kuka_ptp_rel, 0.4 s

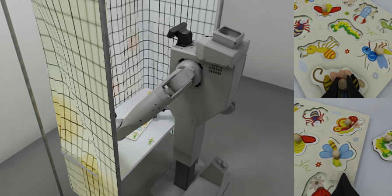R joints 25 -11 22 111 1 -30 3, 403 -22 21, 72 38 -59, 47 -88 0, 0. L joints 36 48 -63 -71 18 -27 82, 476 240 26, -41 -66 -63, -85 53 1, 11. Camera -586 1283 1305, 49 -66 -56, -80 -60 0

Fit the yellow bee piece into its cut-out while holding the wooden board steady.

R: PTP_REL {A1 0.06, A2 -0.05, A3 -0.05, A4 0.15, A5 -0.02, A6 -0.08, A7 0.03}
L: PTP_REL {A1 1.77, A2 0.07, A3 -3.39, A4 0.81, A5 0.97, A6 -0.88, A7 -1.50}
L: GRIP(0.0)
